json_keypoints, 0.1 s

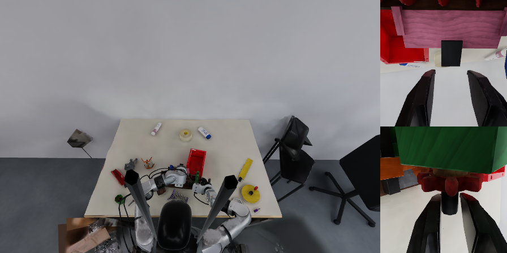R 348 -118 75, 78 23 -58, 61 -12 78, 16. L 388 26 161, 70 6 -71, 3 99 12, 33. Camera -49 -47 1061, 65 3 -76, 6 -100 1
{"right": {"points": [253.4, -145.3, 144.3, 336.5, -115.3, 61.0, 358.6, -119.8, 89.3]}, "left": {"points": [303.6, 18.8, 246.0, 388.8, 52.4, 164.0, 387.0, -0.1, 157.8]}}

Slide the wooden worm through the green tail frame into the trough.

{"right": {"points": [254.1, -142.1, 145.1, 338.3, -112.5, 63.2, 358.3, -116.6, 89.0]}, "left": {"points": [303.6, 19.0, 245.8, 388.7, 52.8, 163.8, 387.0, 0.0, 157.5]}}
